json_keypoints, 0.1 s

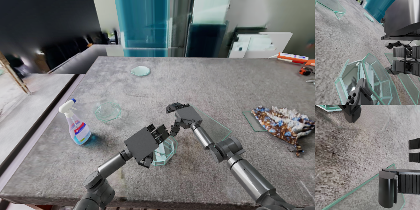R 586 -90 51, 10 36 -93, -99 16 -5, 122, tips -60 -29 152, -101 -167 146, -77 -188 142, -6 -91 65. L 444 20 98, 46 -8 -89, 75 -49 44, 65, tips -59 74 135, -69 145 128, -47 172 130, -11 105 32. Base. Camera 58 1 696, 72 0 -69, 0 -100 -1
{"right": {"points": [573.5, -133.3, 162.2, 655.9, -101.1, 54.3, 515.6, -79.0, 47.5], "thumb": [-60.2, -29.1, 151.7], "index": [-101.2, -167.3, 146.4], "middle": [-77.3, -188.3, 142.5], "ring": [-5.5, -90.5, 65.1]}, "left": {"points": [389.4, 29.9, 204.6, 476.4, -1.0, 116.9, 412.3, 40.6, 79.8], "thumb": [-59.4, 74.4, 135.1], "index": [-68.9, 145.1, 127.6], "middle": [-47.1, 171.6, 129.9], "ring": [-11.2, 104.8, 32.0]}, "base": [0.0, 0.0, 0.000]}

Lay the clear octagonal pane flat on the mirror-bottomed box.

{"right": {"points": [572.5, -132.2, 162.3, 655.8, -100.1, 54.5, 513.8, -77.6, 47.6], "thumb": [-60.2, -29.0, 151.7], "index": [-101.0, -167.0, 146.4], "middle": [-77.1, -188.0, 142.5], "ring": [-5.6, -90.4, 64.7]}, "left": {"points": [388.6, 31.1, 204.3, 476.2, -0.3, 116.9, 410.7, 42.2, 79.1], "thumb": [-59.5, 74.8, 134.8], "index": [-68.8, 144.9, 127.6], "middle": [-47.0, 171.4, 129.9], "ring": [-11.1, 104.8, 32.3]}}
